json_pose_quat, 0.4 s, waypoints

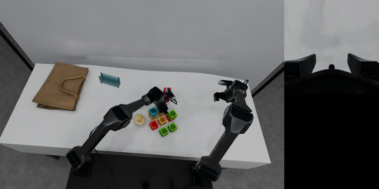R 443 -481 131, 17 -1 -99, 4 100 0, 69. L 382 -107 81, 13 -21 -97, 84 54 0, 44. Camera -121 2 1101, 50 2 -86, 7 -100 2
{"right": {"position": [0.443, -0.481, 0.131], "rotation": [0.086, 0.021, 0.996, -0.002], "gripper": 0.069}, "left": {"position": [0.382, -0.107, 0.081], "rotation": [0.108, 0.473, 0.872, -0.061], "gripper": 0.044}}

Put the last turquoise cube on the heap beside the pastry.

{"right": {"position": [0.442, -0.481, 0.131], "gripper": 0.070}, "left": {"position": [0.383, -0.115, 0.075], "rotation": [0.121, 0.476, 0.868, -0.067], "gripper": 0.028}}
